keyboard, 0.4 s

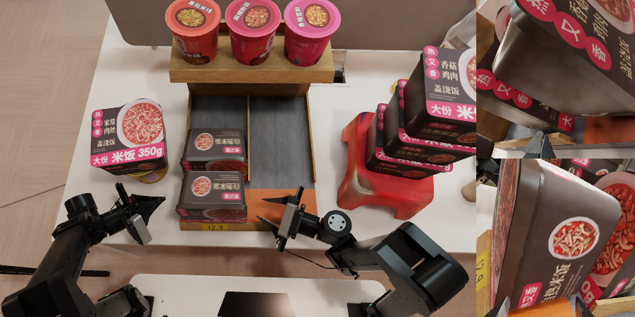R 62 774 187, -93 8 37, 33 -31 89, 44. L -201 758 207, 86 16 49, 20 77 -60, 0. Camera 873, 0 92 39, 100 0 0

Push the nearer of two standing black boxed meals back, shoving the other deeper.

R> d3 f1 s25 k9 e13 l3 L> a39 r6 s2 k12 q10 l5
